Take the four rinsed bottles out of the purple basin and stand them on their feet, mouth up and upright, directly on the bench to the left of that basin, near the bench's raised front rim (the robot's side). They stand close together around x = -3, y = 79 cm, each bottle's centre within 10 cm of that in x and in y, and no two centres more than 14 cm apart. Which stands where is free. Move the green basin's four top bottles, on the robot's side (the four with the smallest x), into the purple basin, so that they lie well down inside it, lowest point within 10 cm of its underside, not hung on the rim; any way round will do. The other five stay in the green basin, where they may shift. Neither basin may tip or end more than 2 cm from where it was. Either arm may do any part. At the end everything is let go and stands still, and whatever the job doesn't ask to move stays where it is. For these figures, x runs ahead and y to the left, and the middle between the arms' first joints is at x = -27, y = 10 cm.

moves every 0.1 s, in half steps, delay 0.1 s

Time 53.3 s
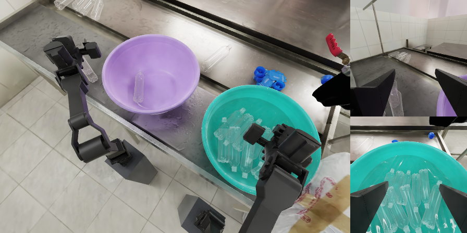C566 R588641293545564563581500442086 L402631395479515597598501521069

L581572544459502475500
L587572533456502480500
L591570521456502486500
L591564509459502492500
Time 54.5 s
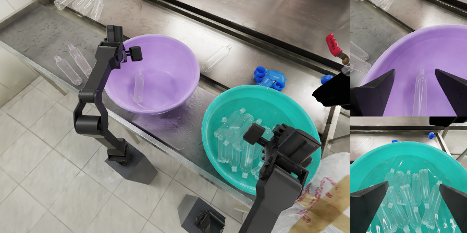C566 R588641293545564563581500442086 L440658400486572568598500520069

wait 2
L503506501496500500500
L510524505485500501500
L522546507473502502500
L530566506461504504500
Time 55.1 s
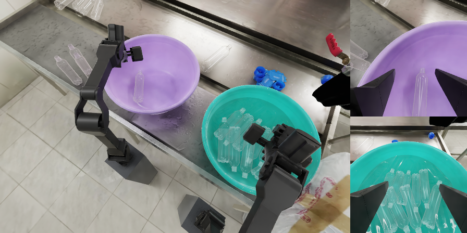C566 R588641293545564563581500442086 L441661400486576563598502519069

L534580500453504505500
L536586493448504509500
L537588486444504510500
L537582480447504512500
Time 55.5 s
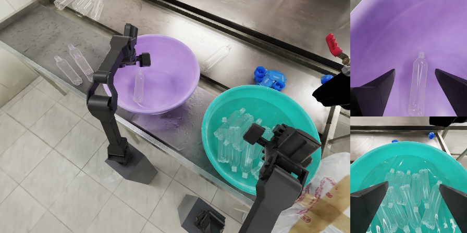C566 R588641293545564563581500442086 L448677399483592535598512514069

L531574474449504513500
L526560473457504512500
L519544476467504510500
L510526486481502507500
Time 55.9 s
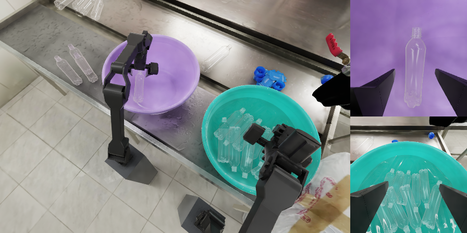C566 R588641293545564563581500442086 L454690394476597504597524505069

L504510492491500504500
hold
hold
hold
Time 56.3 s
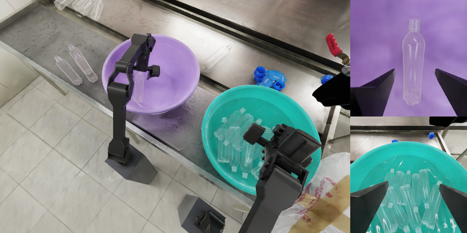C566 R588641293545564563581500442086 L455692393474597499596526503069

hold
L496512501
L496520500
L493524498502502499500
L493520498
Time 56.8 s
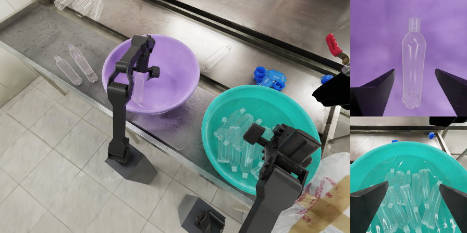C566 R588641293545564563581500442086 L454695392474597499596526504069

L496518500
L496516501
L496516501
L496514500
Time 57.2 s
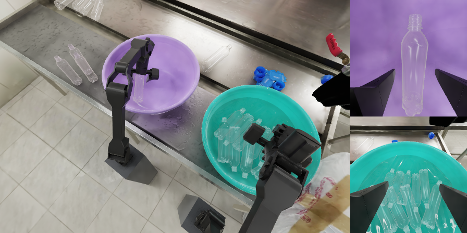C566 R588641293545564563581500442086 L453698392474597500597526503069

L496514500
L498512501
L498510501
L497510499
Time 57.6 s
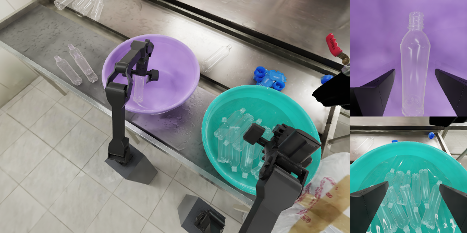C566 R588641293545564563581500442086 L453701393474597500597526503069

L497510499
L498508501
L496508501
L497510499
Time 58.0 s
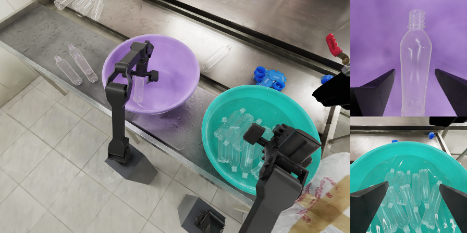C566 R588641293545564563581500442086 L452703393474597500597526503069

L497510499
L498510501
L496508501
L497510499
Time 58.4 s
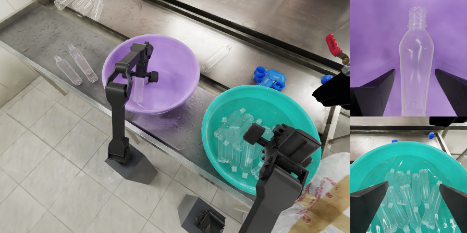C566 R588641293545564563581500442086 L452704393474597500597526503069

L497506499
L500504500500500500495
L500502500500500500495
L500500500500500500492
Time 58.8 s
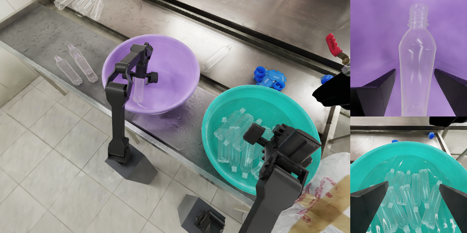C566 R588641293545564563581500442086 L451705392474597500597526503064

L500500500500500500492
L501500502500500500492
L500500500500500500492
L500500500500500500495
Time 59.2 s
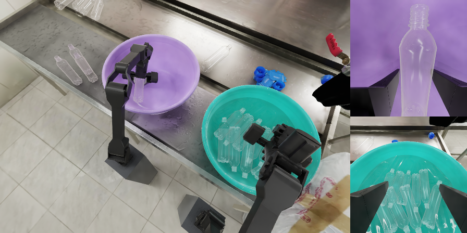C566 R588641293545564563581500442086 L451706393474597500597526503052

L499500498500500500492
L500500500500500500495
L500502500498500501495
L500500500500500500506
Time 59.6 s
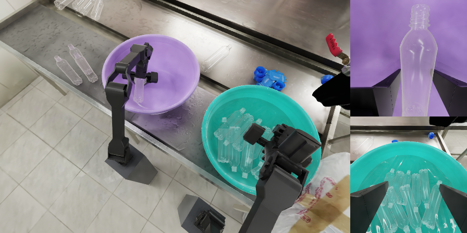C566 R588641293545564563581500442086 L451706392474597500597526503049

hold
hold
hold
hold
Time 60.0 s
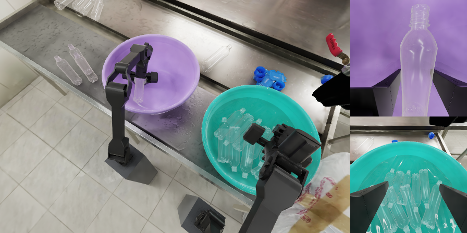C566 R588641293545564563581500442086 L451705393474597500597526503049

L500494504503500501500
L495476515512502498500
L489452528528502494500
L484424536541502491500
L477400541552504491500
L470376539561504492500
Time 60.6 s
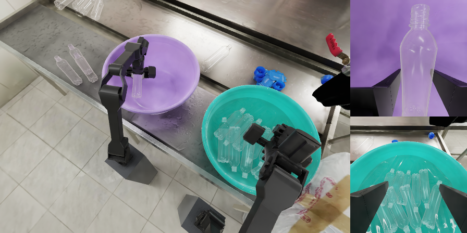C566 R588641293545564563581500442086 L449695398479596520598520507049

L465354532568504494500
L463338520573504496500
L458332501575504500500
L455328483574502504500
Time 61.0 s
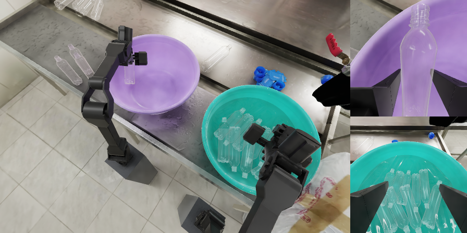C566 R588641293545564563581500442086 L442667404484577562599512512049

L458334467571500507500
L463348452566500510500
L468366444559500510500
L475388445548498510500
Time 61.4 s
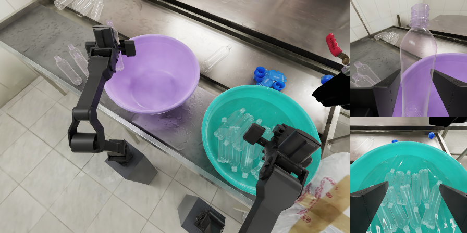C566 R588641293545564563581500442086 L434635399481539590598510516049

L482420453534498506500
L491454469521498505500
L495482487510500503500
L499496498
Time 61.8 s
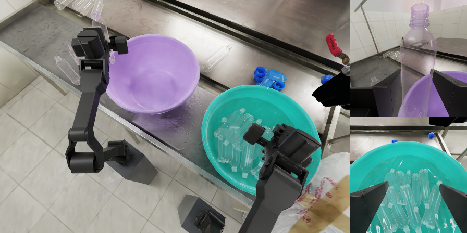C566 R588641293545564563581500442086 L430621391479517596598510520049

hold
hold
hold
L492500501500498500500
L471510507504496499500
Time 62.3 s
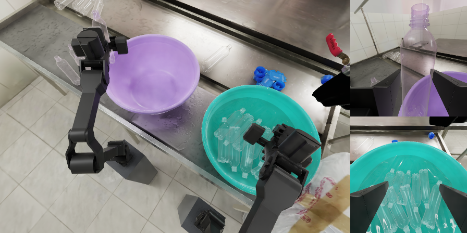C566 R588641293545564563581500442086 L430620391479517596598510519049

L440522512506492498500
L412534512509488496500
L393540504512486498500
L377546491513486500500
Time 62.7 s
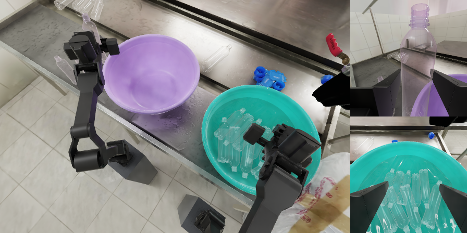C566 R588641293545564563581500442086 L417625393473512596596507526049

L373548475513486501500
L379546462512486504500
L390542452510486505500
L411534450510488505500
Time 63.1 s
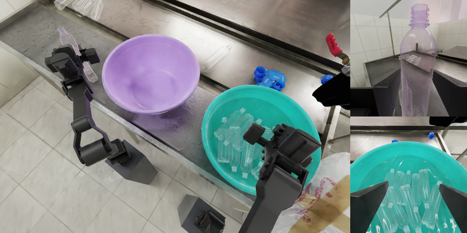C566 R588641293545564563581500442086 L392634388463503593593505537049

L435530458508490504500
L462518474503494503500
L485508489
hold
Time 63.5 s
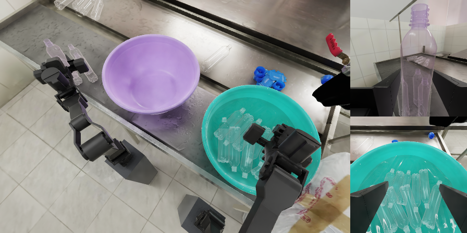C566 R588641293545564563581500442086 L380639380457499590590505543049

hold
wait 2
L499506503
L492518512501502497500
L486538525
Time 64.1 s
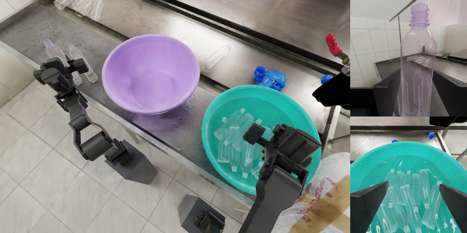C566 R588641293545564563581500442086 L380640381458499591591505542049

L479558534501502497500
L475572537501502497500
L477584536500504496500
L480590531502504495500
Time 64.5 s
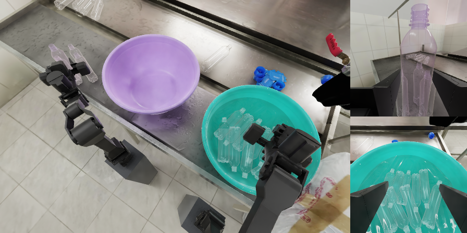C566 R588641293545564563581500442086 L376652387459499591591503541049

L488594524503504497500
L494588517501504497500
L496574512
L498558507501504497500
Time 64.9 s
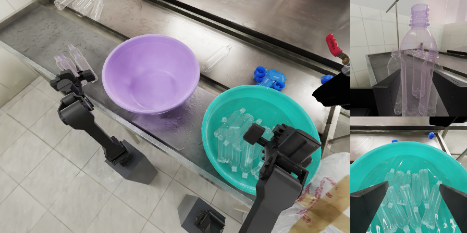C566 R588641293545564563581500442086 L374670391462499592592500538049

L499536503
L500514500
hold
hold
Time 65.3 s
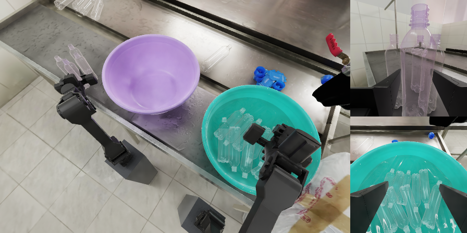C566 R588641293545564563581500442086 L373676392463499593593499537049

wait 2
L500506500
L501510502
L501512502
L498510501
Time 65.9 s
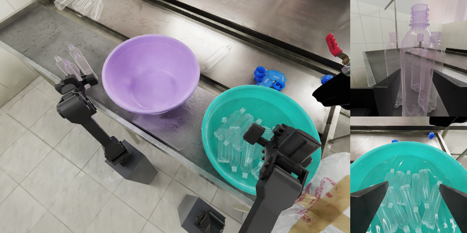C566 R588641293545564563581500442086 L374678392463499593593499537049

L500508500
L500508500
L501508502
L501508502
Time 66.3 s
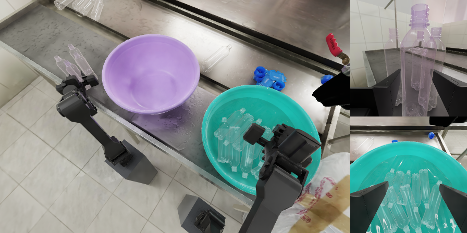C566 R588641293545564563581500442086 L374679392463499593593499537049

L500508500
L500510500
L500508500
L501508502497500499500
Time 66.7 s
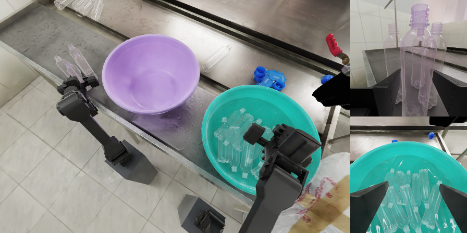C566 R588641293545564563581500442086 L374681392463499593593499537049

L501510502
L501508502
hold
hold
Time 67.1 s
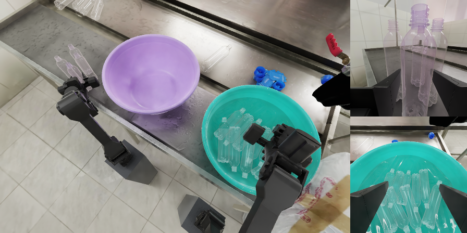C566 R588641293545564563581500442086 L373683392463500593593499537049

L500500500501500502523
L500498500501500502522
L500500500500500500513
hold
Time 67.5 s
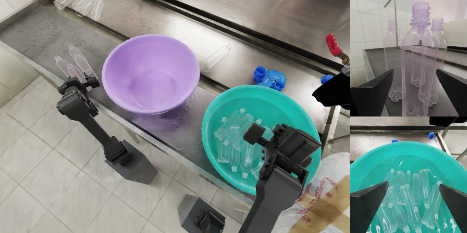C566 R588641293545564563581500442086 L373683392463500593593499537071

hold
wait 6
R501512504494498502500
R507542512481492505500
R510578522466482511500
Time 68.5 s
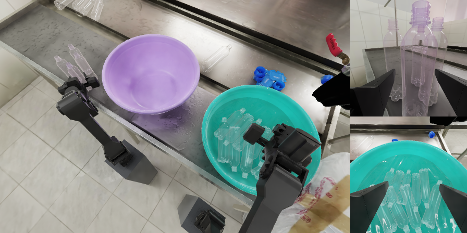C566 R589643294544566561582499443086 L373683392463500593593499537069

R512610526452474516500
R507628523446468522500
R502630516448466526500
R497618510454466526500
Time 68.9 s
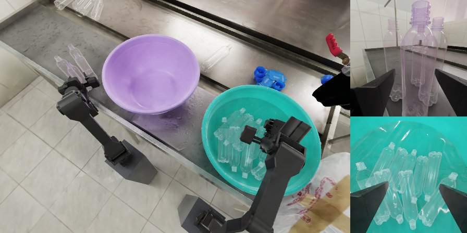C566 R590665298524587543592494460086 L373683392463500593593499537069

R494596502465472522500
R494560500480482514500
R497524499491494505500
hold
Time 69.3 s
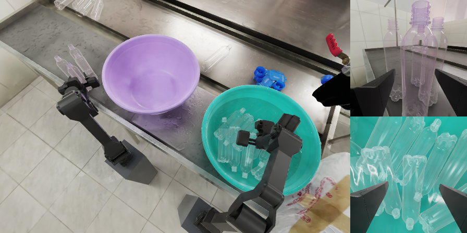C566 R589682298507596526597500477086 L373683392463500593593499537069

hold
hold
hold
hold
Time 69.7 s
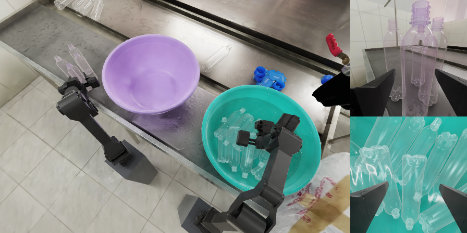C566 R589682298507597525597499477086 L373683392463500593593499537069

R501508504500500500495
R504518505500500500495
R506524504500500500492
R506520504500500500492
R504516505500500500495
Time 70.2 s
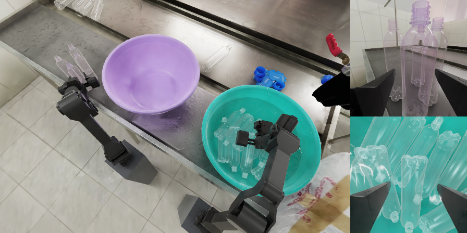C566 R590685299507597525597499477072 L373683392463500593593499537069

R501516504500502500496
R501516504500502500492
R501514504
R501514504500500500505
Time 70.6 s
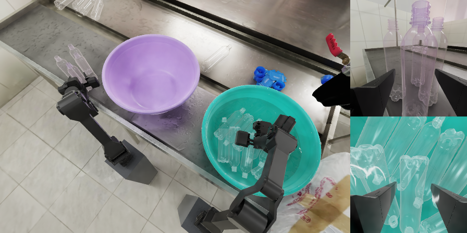C566 R590688300507596525597499476061 L373683392463500593593499537069

R501512502
R501512502
R503510501
R501510502
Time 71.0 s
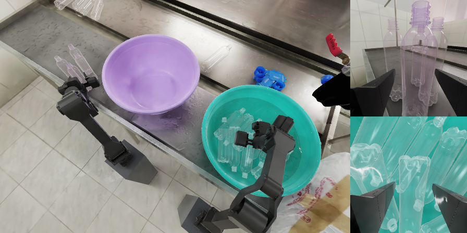C566 R590690300507596525597499476062 L373683392463500593593499537069

R501510502
R501510504
R503510503
R501510502
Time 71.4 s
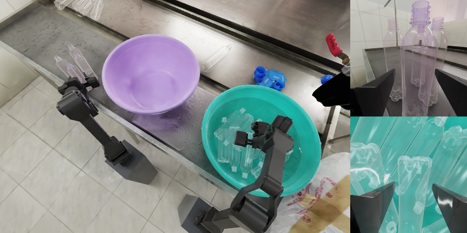C566 R590692301507596526597499476062 L373683392463500593593499537069

R501512502
R501512502
R501510502
R503508501
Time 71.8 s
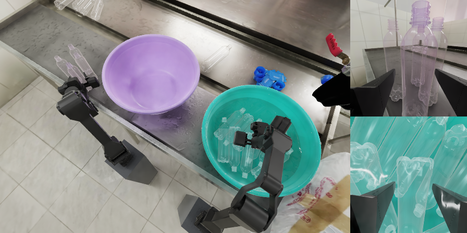C566 R590694302507596526597499476062 L373683392463500593593499537069

R500504500500500500495
R500502500500500500495
R500500500500500500492
R500500500500500500492
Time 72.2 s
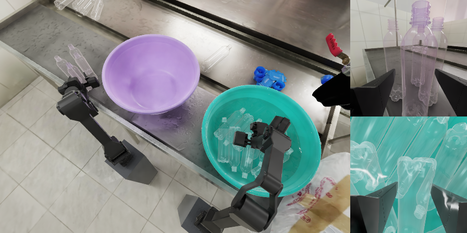C566 R590695302507596525597499476054 L373683392463500593593499537069

R500500500500500500492
R500500500500500500492
R500500500500500500495
R500500500500500500495
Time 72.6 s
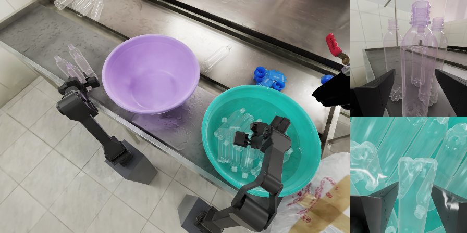C566 R590695302507596525597499476049 L373683392463500593593499537069

R500500500500500500506
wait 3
R500434545522504490500
R484296617563508474500
R466244626577508471500
R473344566548504484500
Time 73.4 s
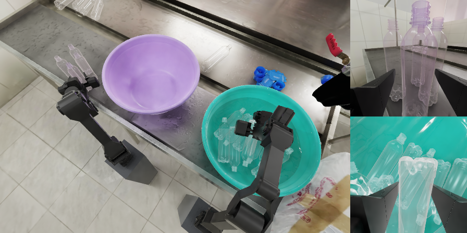C566 R589671316518586548596496472049 L373683392463500593593499537069

R493464511512502498500
R503508497
hold
hold
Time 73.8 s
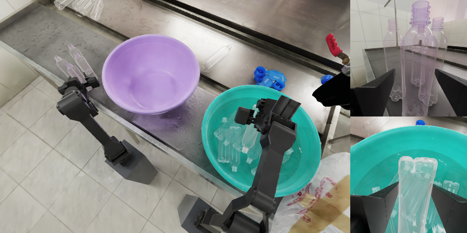C566 R587660321521578558595496470049 L373683392463500593593499537069

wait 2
R494486517506498500500
R474452561523496500500
R440400612546492504500
R401352646564486512500
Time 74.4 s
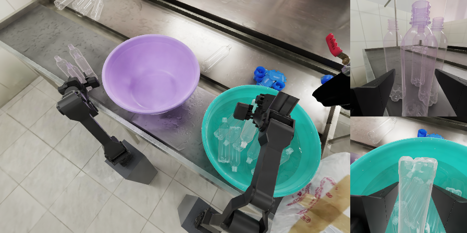C566 R583653329520572567596499472049 L373683392463500593593499537069

R364314650576480521500
R331294630579472528500
R316294595575464534500
R324312555566462533500
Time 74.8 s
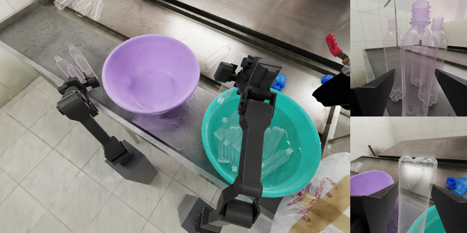C566 R555617357500531595597524492049 L373683392463500593593499537069

R357350522549468528500
R408408505529478519500
R464464501512492508500
R494496502
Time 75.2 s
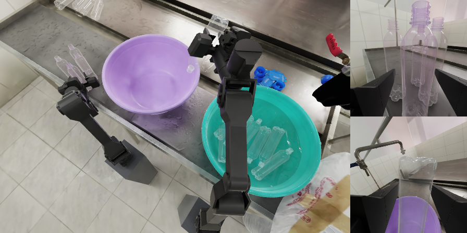C566 R529591362479500598590539520049 L373683392463500593593499537069

hold
hold
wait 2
L500494500
L500476500503500501500
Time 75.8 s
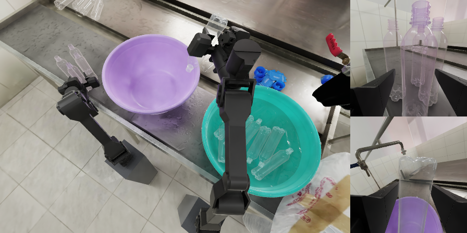C566 R529591363479500598590539520049 L373683392463500593593499537069

L501452497504500505500
L504430492505500509500
L506410487508498510500
L512394481508498510500
